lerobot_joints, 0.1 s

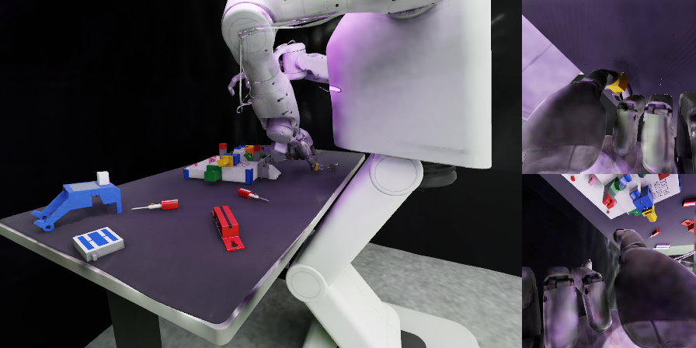R joints 61 -44 28 113 -122 23 -26, 488 -31 257, 38 29 -88, -87 -20 -45, 54, tips -44 -63 202, -42 -126 201, -18 -75 99, 1 -78 90, 19 -87 80. L joints 92 -11 -42 89 -96 -10 10, 245 -104 26, -34 -14 -93, 36 -93 0, 13, tips -40 85 193, -39 107 194, -17 75 101, 3 76 93, 21 82 84. Camera -30 775 243, 47 -85 -26, -88 -48 0
{"right_j1.pos": 60.8, "right_j2.pos": -43.6, "right_j3.pos": 28.3, "right_j4.pos": 113.3, "right_j5.pos": -122.4, "right_j6.pos": 23.1, "right_j7.pos": -25.9, "right_grip.pos": 57, "right_thumb_x.pos": -44.2, "right_thumb_y.pos": -63.2, "right_thumb_z.pos": 202.2, "right_index_x.pos": -41.9, "right_index_y.pos": -126.1, "right_index_z.pos": 201.0, "right_middle_x.pos": -17.5, "right_middle_y.pos": -74.6, "right_middle_z.pos": 98.9, "right_ring_x.pos": 1.1, "right_ring_y.pos": -78.3, "right_ring_z.pos": 90.5, "right_little_x.pos": 19.4, "right_little_y.pos": -86.6, "right_little_z.pos": 80.0, "left_j1.pos": 92.3, "left_j2.pos": -11.2, "left_j3.pos": -42.3, "left_j4.pos": 89.1, "left_j5.pos": -96.2, "left_j6.pos": -10.0, "left_j7.pos": 10.3, "left_grip.pos": 14, "left_thumb_x.pos": -39.7, "left_thumb_y.pos": 85.0, "left_thumb_z.pos": 193.3, "left_index_x.pos": -39.4, "left_index_y.pos": 106.6, "left_index_z.pos": 194.2, "left_middle_x.pos": -16.6, "left_middle_y.pos": 74.8, "left_middle_z.pos": 100.8, "left_ring_x.pos": 2.7, "left_ring_y.pos": 75.8, "left_ring_z.pos": 92.7, "left_little_x.pos": 20.6, "left_little_y.pos": 82.5, "left_little_z.pos": 84.2}

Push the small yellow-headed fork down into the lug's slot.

{"right_j1.pos": 60.8, "right_j2.pos": -43.6, "right_j3.pos": 28.3, "right_j4.pos": 113.3, "right_j5.pos": -122.4, "right_j6.pos": 23.1, "right_j7.pos": -25.9, "right_grip.pos": 59, "right_thumb_x.pos": -44.1, "right_thumb_y.pos": -63.6, "right_thumb_z.pos": 202.2, "right_index_x.pos": -41.8, "right_index_y.pos": -126.0, "right_index_z.pos": 201.0, "right_middle_x.pos": -17.5, "right_middle_y.pos": -74.6, "right_middle_z.pos": 98.9, "right_ring_x.pos": 1.1, "right_ring_y.pos": -78.3, "right_ring_z.pos": 90.5, "right_little_x.pos": 19.4, "right_little_y.pos": -86.7, "right_little_z.pos": 80.0, "left_j1.pos": 94.2, "left_j2.pos": -12.2, "left_j3.pos": -41.7, "left_j4.pos": 91.5, "left_j5.pos": -95.4, "left_j6.pos": -8.9, "left_j7.pos": 9.8, "left_grip.pos": 3, "left_thumb_x.pos": -39.9, "left_thumb_y.pos": 84.7, "left_thumb_z.pos": 193.4, "left_index_x.pos": -39.4, "left_index_y.pos": 106.4, "left_index_z.pos": 194.1, "left_middle_x.pos": -16.6, "left_middle_y.pos": 74.8, "left_middle_z.pos": 100.7, "left_ring_x.pos": 2.8, "left_ring_y.pos": 75.7, "left_ring_z.pos": 92.8, "left_little_x.pos": 20.6, "left_little_y.pos": 82.5, "left_little_z.pos": 84.2}
